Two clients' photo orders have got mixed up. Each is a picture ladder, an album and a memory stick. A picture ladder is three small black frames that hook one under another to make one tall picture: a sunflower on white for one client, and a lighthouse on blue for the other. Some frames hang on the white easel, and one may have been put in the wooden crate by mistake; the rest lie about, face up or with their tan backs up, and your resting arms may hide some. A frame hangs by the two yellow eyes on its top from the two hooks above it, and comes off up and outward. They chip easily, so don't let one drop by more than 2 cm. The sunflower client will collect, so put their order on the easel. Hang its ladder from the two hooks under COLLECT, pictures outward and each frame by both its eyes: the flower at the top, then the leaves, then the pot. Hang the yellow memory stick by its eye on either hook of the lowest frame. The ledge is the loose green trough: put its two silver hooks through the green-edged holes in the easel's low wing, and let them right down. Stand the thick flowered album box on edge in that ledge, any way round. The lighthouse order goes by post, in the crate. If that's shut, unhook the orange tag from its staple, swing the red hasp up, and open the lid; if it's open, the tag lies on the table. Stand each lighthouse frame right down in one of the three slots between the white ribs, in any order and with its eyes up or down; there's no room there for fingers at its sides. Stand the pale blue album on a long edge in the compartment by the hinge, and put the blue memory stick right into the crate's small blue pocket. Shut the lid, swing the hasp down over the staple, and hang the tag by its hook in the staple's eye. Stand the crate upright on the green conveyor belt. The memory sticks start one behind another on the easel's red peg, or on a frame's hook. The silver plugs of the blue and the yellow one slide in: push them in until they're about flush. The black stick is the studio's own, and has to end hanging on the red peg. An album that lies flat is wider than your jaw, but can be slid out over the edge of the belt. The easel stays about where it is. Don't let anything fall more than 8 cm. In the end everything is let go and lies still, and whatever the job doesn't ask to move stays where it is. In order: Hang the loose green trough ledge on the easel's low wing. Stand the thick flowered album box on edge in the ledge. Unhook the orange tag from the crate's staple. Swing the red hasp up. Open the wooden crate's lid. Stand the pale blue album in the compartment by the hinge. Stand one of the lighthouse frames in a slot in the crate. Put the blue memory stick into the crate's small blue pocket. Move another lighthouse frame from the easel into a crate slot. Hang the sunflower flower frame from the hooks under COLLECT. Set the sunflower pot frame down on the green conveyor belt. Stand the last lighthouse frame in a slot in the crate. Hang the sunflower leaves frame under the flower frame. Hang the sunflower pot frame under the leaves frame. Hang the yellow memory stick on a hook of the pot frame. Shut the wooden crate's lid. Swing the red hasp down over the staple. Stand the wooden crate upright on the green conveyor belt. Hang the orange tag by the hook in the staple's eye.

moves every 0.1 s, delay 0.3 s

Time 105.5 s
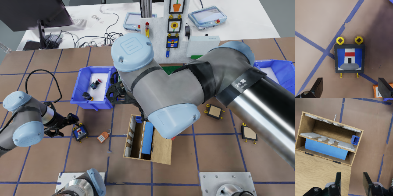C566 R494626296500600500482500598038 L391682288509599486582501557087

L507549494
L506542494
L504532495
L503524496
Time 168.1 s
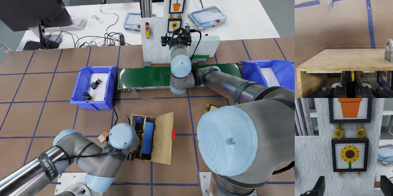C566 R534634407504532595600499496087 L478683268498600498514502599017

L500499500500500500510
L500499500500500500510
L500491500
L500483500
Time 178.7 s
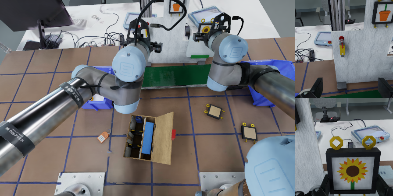C566 R572626395503554584600499497072 L499610371508555583599501489088

R536496485 L571499581514496499500
R522498491 L567499577514496499500
R512499495 L555500562511497499500
R506500497 L544500549509498499500
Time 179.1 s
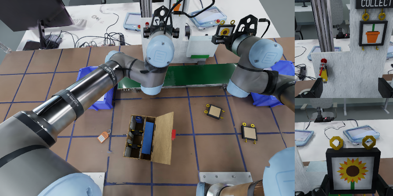C566 R590624387503554584600499497072 L517609392506544590600501493088

R503500499 L529501532506498499500
L518501519503499500500
L510501510
L505501505
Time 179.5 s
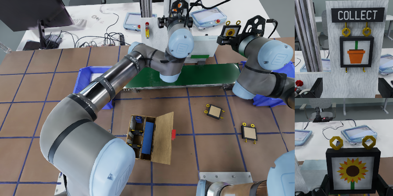C566 R594623385503554584600499497072 L531609408504535594600500496088

L503501502
L502501501
hold
hold
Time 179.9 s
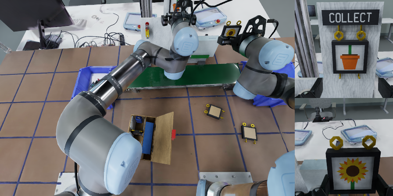C566 R595623385503554584600499497072 L534609412503533594600500497088

hold
hold
hold
hold
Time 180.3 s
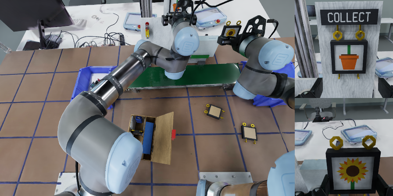C566 R594623385503554584600499497072 L534609412503533594600501497088

L500501507
L500501514501500500500
L500502527
L499503538
L500504540502500500500
L500505539
L500504532
L499503525
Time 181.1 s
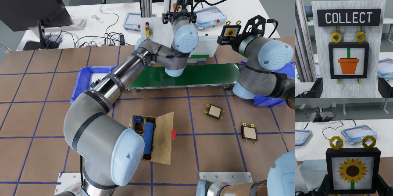C566 R594623385503554584600499497072 L535610417503532595600501496088

L499502516
L499501510
L499501506500500499472
L499501504500500499472
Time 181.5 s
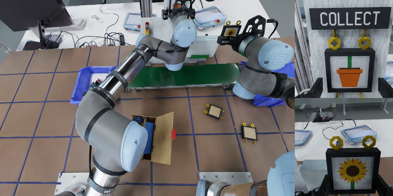C566 R594623385503554584600499497072 L535611425503531595600501496088

L499501502500500500472
hold
L499500501500500500487
L499500501500500500488
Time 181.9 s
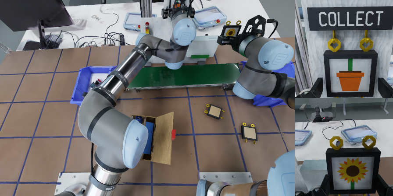C566 R594623385503554584600499497072 L535611427503531595600500496080

L499500501500500500488
L499500501500500500488
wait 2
L499500499498500500490
L499499498496500500490
L499498496495500500490
L499497495493500501490
L499496494493500501490
L499495493492500501490
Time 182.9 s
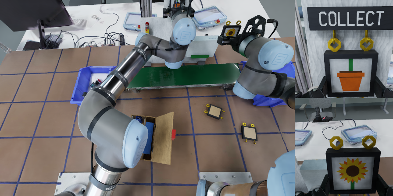C566 R594623385503554584600499497072 L535611427504532595600500496072

L499494493491500500490
L499494492490500500490
L499493492490500500490
L499492492490500500490
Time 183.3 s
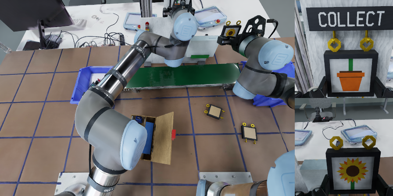C566 R594623385503554584600499497072 L535611426503538592600501496072

L499492492491500500490
L499492492491499500490
L499492492492499500490
L499492492492500500490
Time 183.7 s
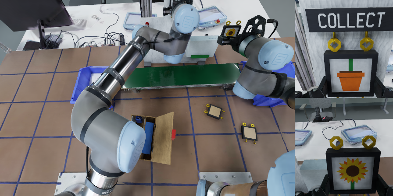C566 R594623385503554584600499497072 L535610424503546589600501496072

L500491493494500500490
L500491493496500500490
L499492495
L499493496
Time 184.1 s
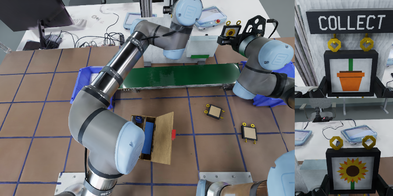C566 R594623385503554584600499497072 L535610422503552585600501496072

L500493493
L500493489501500500490
L500493483503500500490
L500493478505500500490
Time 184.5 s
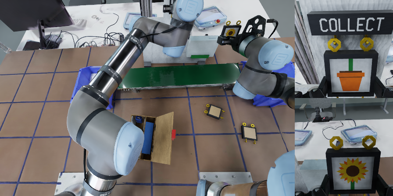C566 R594623385503554584600499497072 L534609421502555584600501496072

L500493481504500499490
L500494486503500499490
L500495491
L500496495
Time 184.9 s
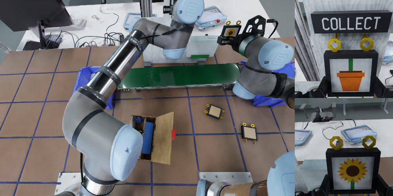C566 R594623385503554584600499497072 L534608418502553585600501496072

L500496497
L500496498
L500497498
L500497499
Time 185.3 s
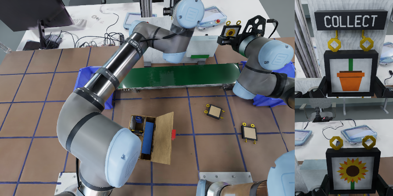C566 R594623385503554584600499497072 L534607416503552585600501496072

hold
hold
hold
hold
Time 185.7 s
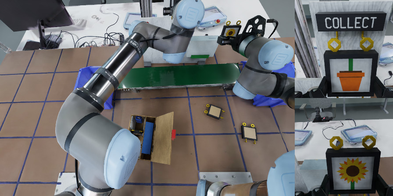C566 R594623385503554584600499497072 L534606415503552586600500497072

hold
L496505496498500501490
L491510491496501501490
L480521480490501501490
L469531470485502502490
R492498503501500500490 L457542458479502502490
R485496505 L448551448475502502490
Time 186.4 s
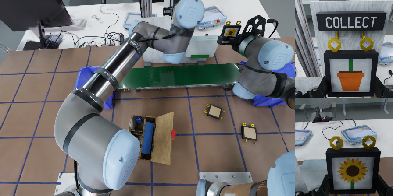C566 R594623385503554584600499497072 L534607414503553585600501496072

R466491513504500500490 L441557441472502502490
R449486521505500500490 L437561437470503502490
R430480528507500500490 L436564435468503502490
R416476534508500500490 L435566435467503503490
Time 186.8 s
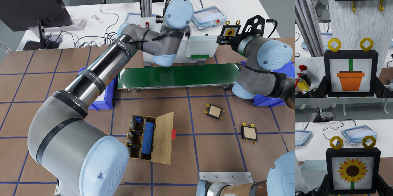C566 R593623386503554584600499497072 L525616406503565576600502494072

R406473537509500500490 L435569438466503503490
R400472539510500500490 L435571441464503503490
R398472540510500500490 L435574446462503503490
R397472540510500500490 L435577450461504503490
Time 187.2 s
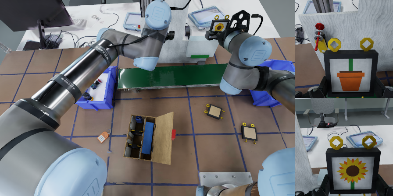C566 R578619392503549587600499496072 L509631392503582557600503491072

R406474537509500500490 L436579455459504503490
R415477534508499500490 L437581458458504503490
R434484535506499500490 L442579463460504503490
R450490537505499500490 L447574468463503502490
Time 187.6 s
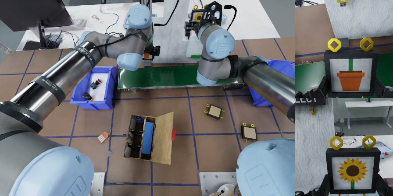C566 R555612402504542591600499496072 L494648379501596530599503488072

R468496538 L460569475472502502490
R481500537 L471566482479502501490
R490502528 L482558489487501501490
R495503519 L490550493492501500490
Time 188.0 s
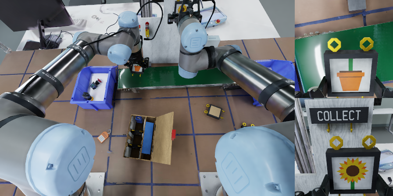C566 R538607411503537593600499497072 L479667370498600497599501484072

R498503511 L494540496496500500490
R499502506 L497532497
R499501503 L498522498
L499514499
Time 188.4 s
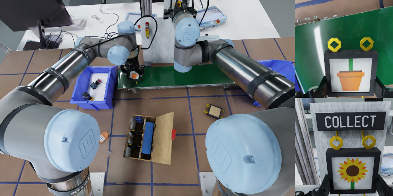C566 R535607418503535593600499497072 L474680367497599484598500482072

L499509499
R500500498 L499506499
R500500498 L499504499
R500500498 L500504499
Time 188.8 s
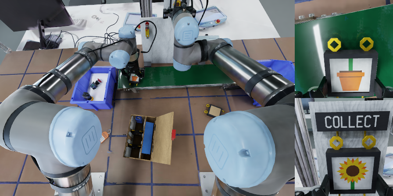C566 R534608420503535593600499497072 L473685367497598483598500483072

R500500498 L500503499
R500498498 L500502500
R500498499
hold
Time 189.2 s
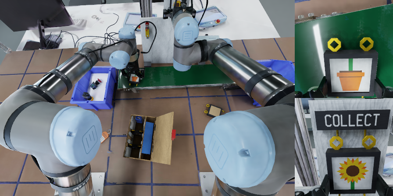C566 R534608420503536593600499497072 L473686367497598483598500483072

hold
hold
hold
hold
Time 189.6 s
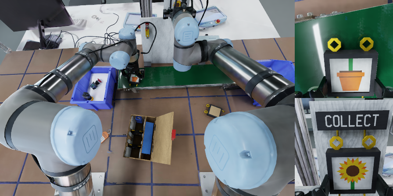C566 R534608419503535593600499497072 L473687366497598482598500483072

L500499500500500500516
L500499500500500500516
L500499500500500500516
L500499500500500500516
L500492500500500500507
L500484501
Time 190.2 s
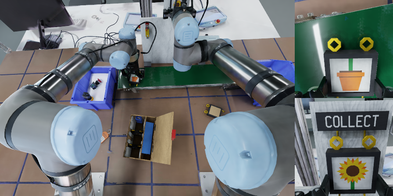C566 R534608419503535594600499497072 L473687367497598482599500483076

L499470500502501500500
L499457499503501499500
L495451489510503497500
L491448480516505496500
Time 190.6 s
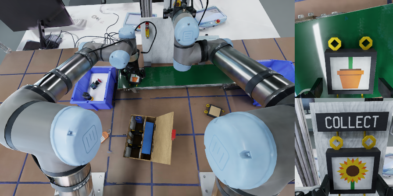C566 R534607419503535594600499497072 L473685367497598482599500483088

L485443465525508493500
L480439453534511490500
L476433443540513488500
L473429435545514487500
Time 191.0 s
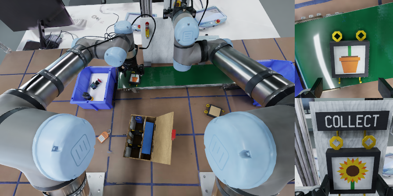C566 R534608419503535593600499497072 L473676366498599487598499481088

L473431435545514488500
L474434436543513488500
L479446447535511491500
L484457457528509493500
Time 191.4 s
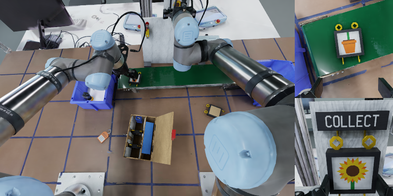C566 R534608419503535593600499497072 L468661355508599514596497472088

L490472471519506495500
L494483482512504497500
L497491490506502499500
L498496495503501499500
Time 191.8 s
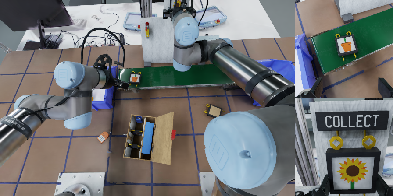C566 R534608419503535593600499497072 L461645340521586546592499461088

L499499497
hold
hold
hold
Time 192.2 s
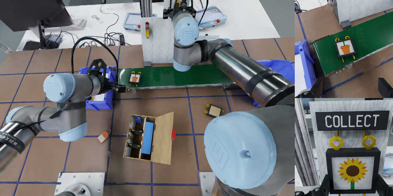C566 R534608419503535593600499497072 L460641337524582552591500459088

hold
hold
hold
R500499500497501500490
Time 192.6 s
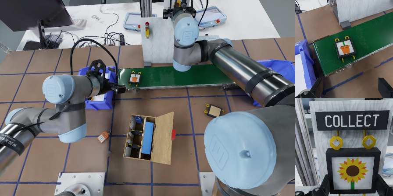C566 R534608419503535593600499497072 L460641337524582552591500459088

R500499500495501500490
R500498501493501500490
R500495501492501500490
R500495502491501500490
R500496502491501500490
R500497504493501500490
R500498506495501500490
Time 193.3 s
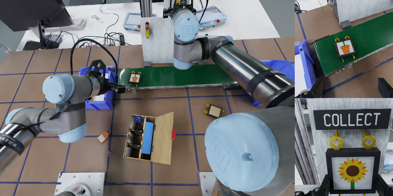C566 R535608419504541591600499496072 L460642337524582552591500459088

R500500507499500500490
R500501508501500500490
R500504508503500500490
R500505508505500500490
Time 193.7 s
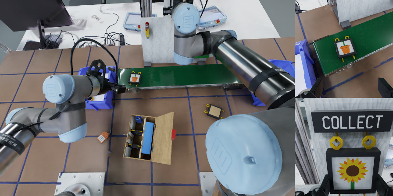C566 R535608420504546589600499496072 L460642337524582552591500459088

R500504508506500500490
R500504508507500500490
R501504507507500500490
R501504507507500500490
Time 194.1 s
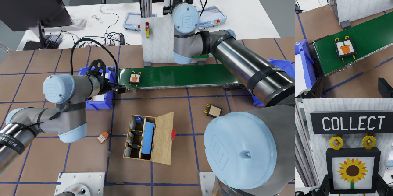C566 R534608422504545589600499496072 L460642337524582552591500459088

R501504506507500500490
R501504506507500500490
R501504505506500500490
R501505504506500499490
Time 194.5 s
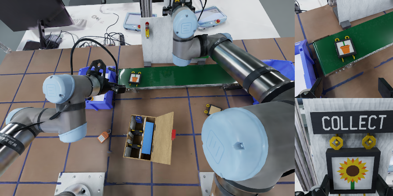C566 R534609424504539592600499496072 L460642337524582552591500459088

R501504503504500499490
R501503502
R501503501
R500502501
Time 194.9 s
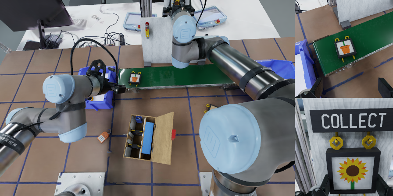C566 R534609425504534594600499496072 L460642337524582552591500459088

R500502501
hold
hold
hold
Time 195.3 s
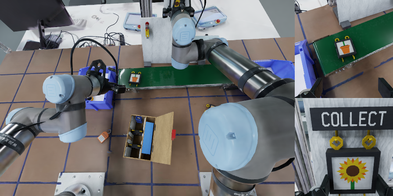C566 R535610425504532595600499496072 L460642337524582552591500459088

hold
hold
R500499500500500501515
R500499499500500501515
R500499499500500501515
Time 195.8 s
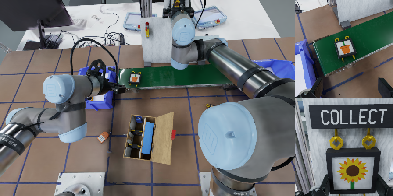C566 R535610425504532594600498496072 L460642337524582552591500459088

R500499499500500500515
R500498491500500500512
R500497484
R501497468499500499500
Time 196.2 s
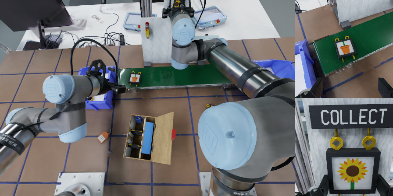C566 R535610425504533594600499496075 L460642337524582552591500459088

R502497455498499499500
R509505446494496496500
R516513441490492493500
R526526435484487489500
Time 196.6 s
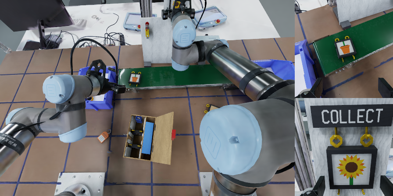C566 R535610422504533594600499496087 L460642337524582552591500459088

R536537431478483486500
R543546425474480484500
R547551421471478482500
R550554418470477482500
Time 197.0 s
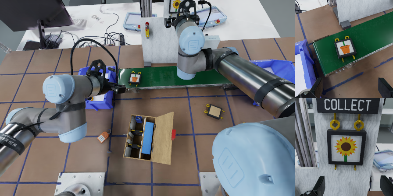C566 R538613408501540592600494502087 L460642337524582552591500459088

R551556416469476481500
R551556415469476481500
R552556414468476481500
R552556414468475481500
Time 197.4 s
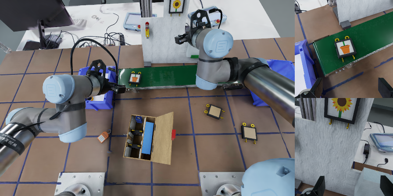C566 R549624390493561579596483522087 L460642337524582552591500459088

R552556414468475481500
R552555414468475481500
R553555414468475481500
R553554414468475481500
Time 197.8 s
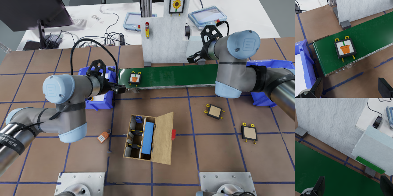C566 R561637370491581558586477546087 L460642337524582552591500459088

R554554414468476481500
R554554415468476481500
R554553415468476481500
R550550422470477482500
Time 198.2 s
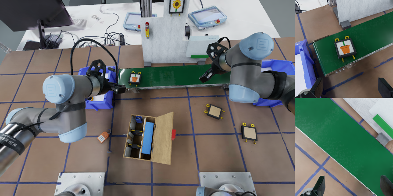C566 R573651350495594533571480568087 L460642337524582552591500459088

R545546429473479484500
R537546444479484487500
R530549458484488491500
R521546472490492494500
